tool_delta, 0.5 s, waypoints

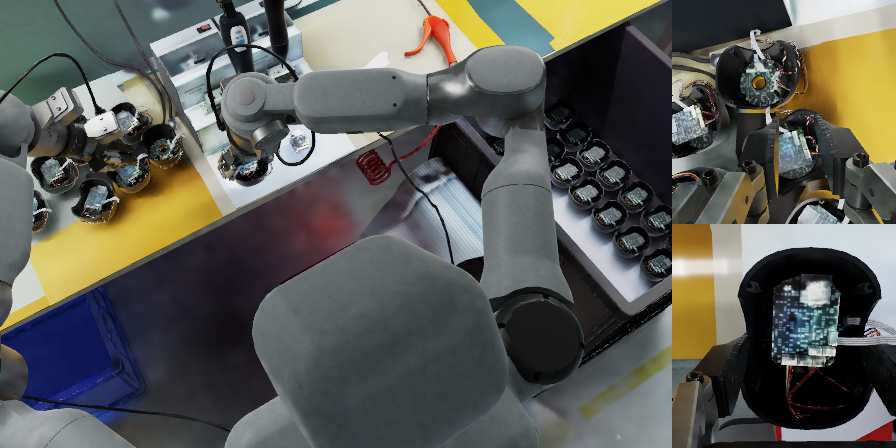R -164 1019 652, -12 97 22, 87 0 49, 68. L -381 979 659, 33 87 38, 46 21 -87, 23. Camera 1089, 0 88 47, 100 0 0

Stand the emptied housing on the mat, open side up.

R454559484503501489485 L532503560500501501499
